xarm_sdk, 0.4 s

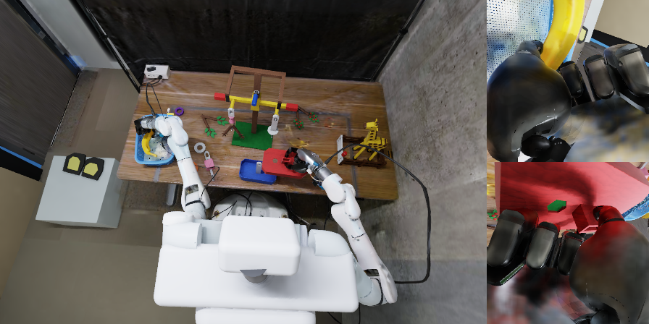R 371 -133 223, 8 66 -75, -99 12 0, 18, tips -25 -147 237, -25 -174 238, -7 -144 142, 13 -145 137, 32 -150 128. L 523 547 111, -26 26 -93, 41 90 14, 23, tips -31 153 230, -34 187 232, -12 152 144, 5 158 133, 24 163 123. Camera -47 28 1254, 36 2 -93, 6 -100 0
right.set_servo_cartesian([371.1, -132.8, 223.4, 179.9, 41.7, -96.9])
right.set_gripper_position(159)
right.move_thumb(-25.3, -147.3, 236.8)
right.move_index(-24.8, -173.8, 238.1)
right.move_middle(-7.4, -143.9, 141.8)
right.move_ring(12.7, -145.4, 137.0)
right.move_little(32.0, -150.1, 128.3)
left.set_servo_cartesian([522.8, 547.3, 110.9, 171.7, -19.9, 158.5])
left.set_gripper_position(208)
left.move_thumb(-31.5, 153.0, 230.4)
left.move_index(-34.0, 187.5, 232.4)
left.move_middle(-12.2, 152.4, 144.0)
left.move_ring(5.4, 158.3, 132.9)
left.move_little(23.9, 162.6, 123.2)

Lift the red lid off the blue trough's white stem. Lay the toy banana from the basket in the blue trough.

right.set_servo_cartesian([363.2, -197.3, 219.9, 179.1, 41.6, -98.0])
right.set_gripper_position(0)
right.move_index(-24.7, -173.5, 237.9)
left.set_servo_cartesian([520.2, 489.4, 134.0, 168.2, -19.7, 151.9])
left.set_gripper_position(0)
left.move_thumb(-31.5, 152.9, 230.4)
